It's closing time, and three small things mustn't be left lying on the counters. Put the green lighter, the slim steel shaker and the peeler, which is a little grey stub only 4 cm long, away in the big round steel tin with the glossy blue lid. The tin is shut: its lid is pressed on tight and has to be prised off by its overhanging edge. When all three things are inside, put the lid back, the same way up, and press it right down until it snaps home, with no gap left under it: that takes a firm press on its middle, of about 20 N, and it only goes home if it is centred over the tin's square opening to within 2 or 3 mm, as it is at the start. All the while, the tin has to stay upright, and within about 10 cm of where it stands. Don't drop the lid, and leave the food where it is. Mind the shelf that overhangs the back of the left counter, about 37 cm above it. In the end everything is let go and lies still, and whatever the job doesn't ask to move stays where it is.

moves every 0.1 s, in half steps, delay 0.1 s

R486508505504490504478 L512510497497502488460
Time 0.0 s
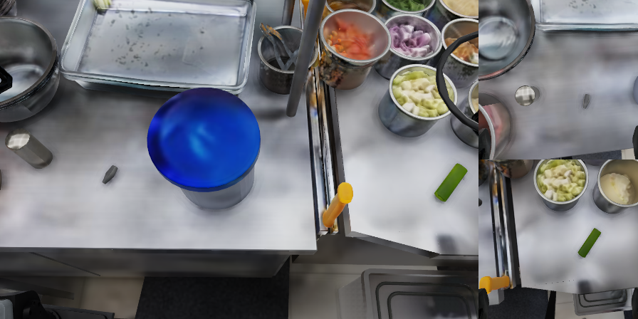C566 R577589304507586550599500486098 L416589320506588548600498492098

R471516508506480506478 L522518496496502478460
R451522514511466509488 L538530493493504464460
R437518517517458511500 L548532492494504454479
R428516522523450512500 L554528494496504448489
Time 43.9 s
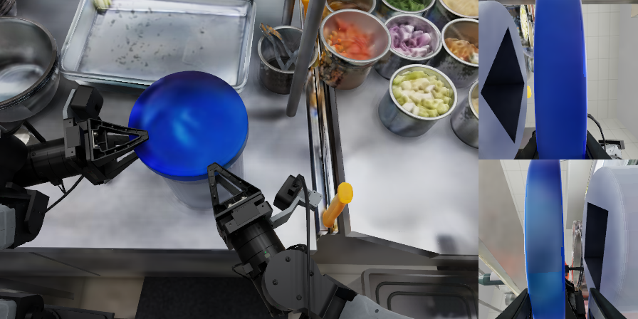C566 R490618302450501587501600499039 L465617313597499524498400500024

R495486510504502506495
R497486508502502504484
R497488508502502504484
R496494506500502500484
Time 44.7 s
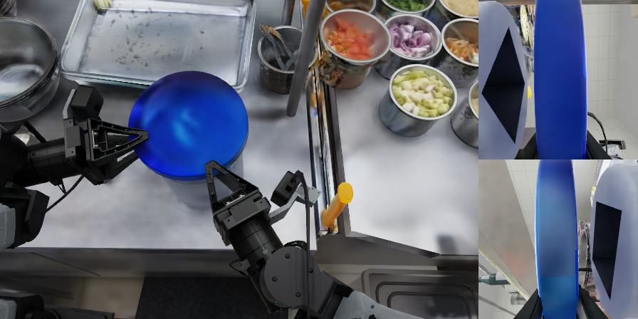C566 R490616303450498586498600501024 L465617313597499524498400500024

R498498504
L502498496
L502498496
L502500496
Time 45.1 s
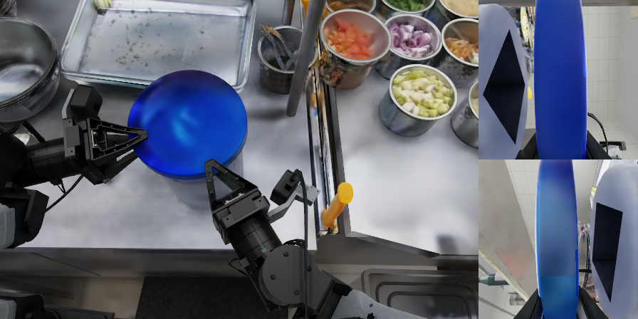C566 R489616304450498587499600501024 L464617314597499524498400500024

L502500496
L502500496
L502500496
L502498496
L502498496
L502500496
L502498496
L502500496
L502500496500502500519
L502500496500502500519
L500500498500500500513
R504494498 L494500506
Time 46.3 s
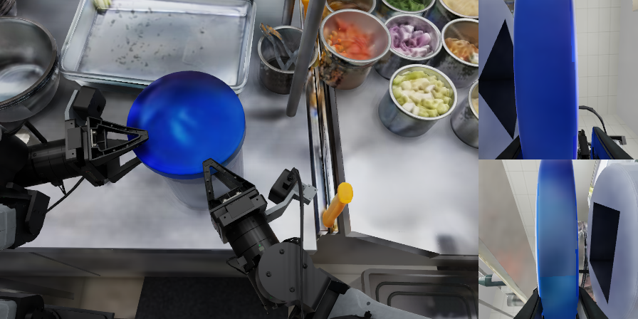C566 R489617304450500587500600500024 L465617312598498521498400500041

R504492498 L495502510498494500500
R504492498 L495502510498494500500
R504492498 L465502515500488502500
R504492498 L437498517500482504500
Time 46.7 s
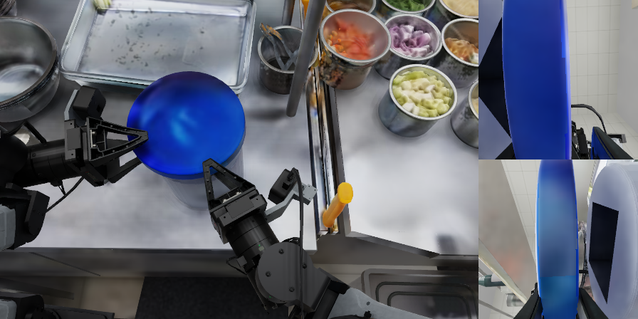C566 R489617304450500587500600500024 L465616312598498521498400499041

R504494498 L437498515500484504500
R534490495 L459504515509490511526
R564490495502504500490 L480512522516494519526
R566490495 L488512523516496519513
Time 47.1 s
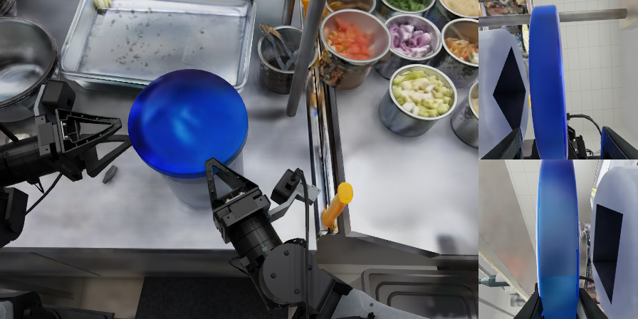C566 R494615304452497588497600501023 L456614316595501531503400494067

R566492493498510496490 L490514527520494522500
R563502489495516492490 L492522529518494523500
R569510490491522489490 L492522531520492524500
R580512494491534489490 L493520535524490528500
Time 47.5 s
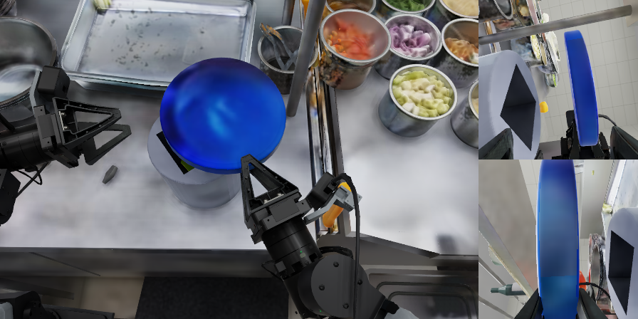C566 R503609302457493590493600505023 L455614319594505532511402483067

R588518497489546487490 L493522539529488532500
R568528499487538487490 L492520529522490524500
R572528496487540485490 L492522531524492528500
R578522494487544485490 L493522533525494532500
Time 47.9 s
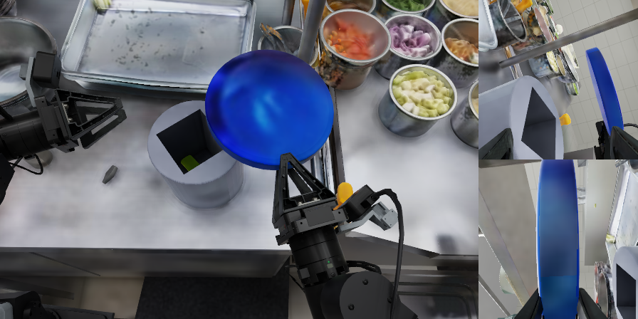C566 R516606301476493597492600505023 L454614325591513539526408469067

R562520493489536487490 L496518528520496526500
R570516492489540487490 L492520529520498530500
R576514492489544487490 L486528527521498534500
R560514493489536487490 L488526523516498529500
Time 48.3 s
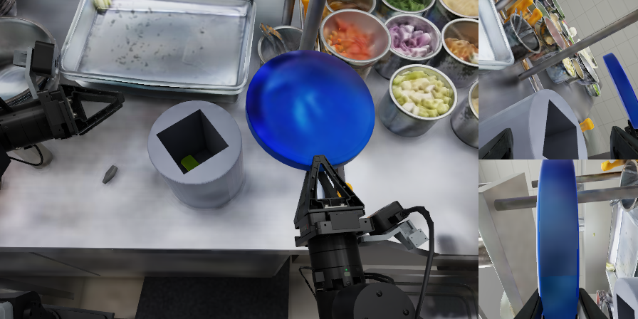C566 R526605300493495600492600505023 L453614329588518543537417459067

R556506492491534489490 L479528520517502533500
R552504492491532489490 L471534518515504539500
R536504495493524489490 L461534519514508547500
R520500496493514489490 L451538514512510551500
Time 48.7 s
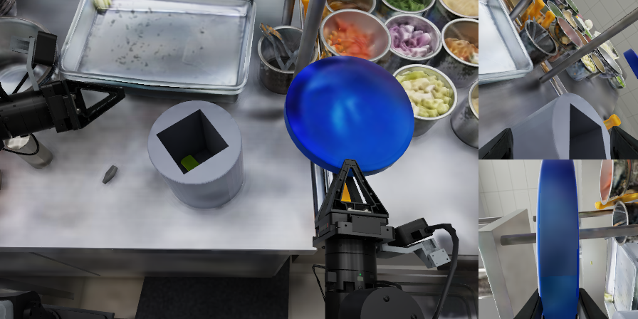C566 R535605298510497599493600504023 L451615333585527545549429450067

R506500500495506488490 L444548498506514554500
R500500500495502490490 L441556487498518554500
R498500500495502490490 L436560475490520555500
R498500500495502490490 L435558467486524555500
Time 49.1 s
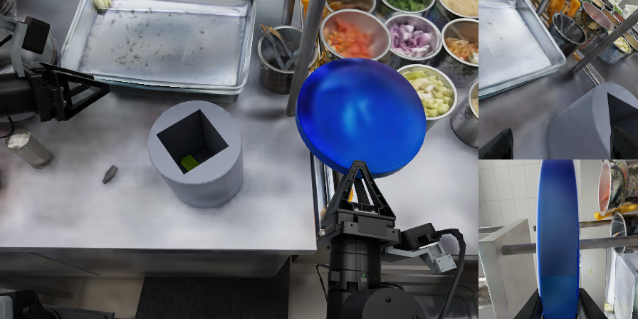C566 R537605298514497599493600504023 L442616337578544545563448442067

R496500500495500492490 L435558459482526554500
R496502500498500494490 L434556453478526552500
R496504500 L432554451476526550500
L432552451476526550500
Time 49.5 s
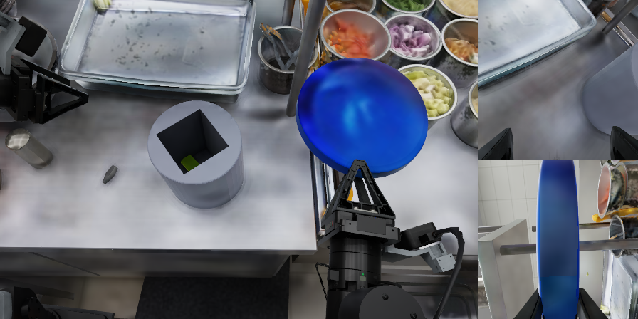C566 R537605298515498599496600502023 L431621337566565538570466437067

L430548451476526550500
L430546451476526550500
L428544454476526550500
L428542456474524550500
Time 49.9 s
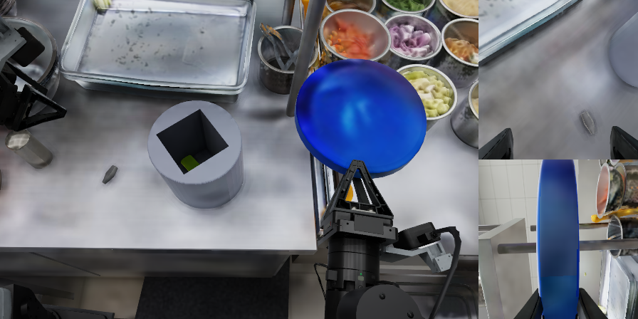C566 R537605298515499599498600502023 L421625335550582528570481431067

L426542456474524548500
L428540456474522546500
L445534460477518534500
L453528464478516530500
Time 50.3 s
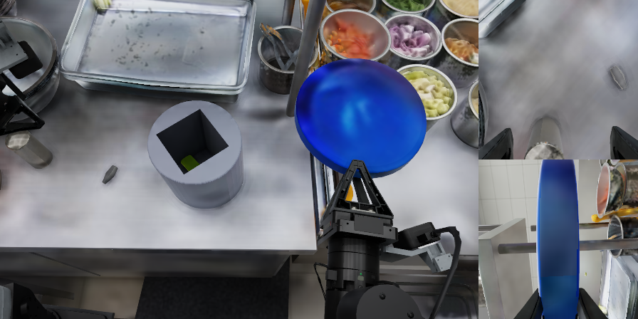C566 R537605298515498599497600502023 L411629333530593520566495425067

L459524467480514526500
L459524469480512524500
L465522469481510520500
L474520470481508514500
